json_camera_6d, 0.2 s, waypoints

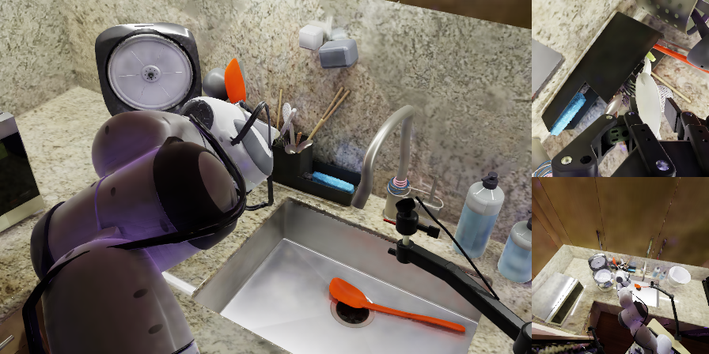R -13 -96 1169, 30 -1 96, -34 -94 9, 35. Camera 1004, 0 -79 -62
{"arm": {"position": [-0.013, -0.096, 1.169], "rotation": [-0.893, 0.352, 0.282, -0.340, -0.936, 0.092], "gripper": 0.035}}

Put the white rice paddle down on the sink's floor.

{"arm": {"position": [-0.012, -0.099, 1.183], "rotation": [-0.890, 0.356, 0.285, -0.343, -0.935, 0.095], "gripper": 0.035}}
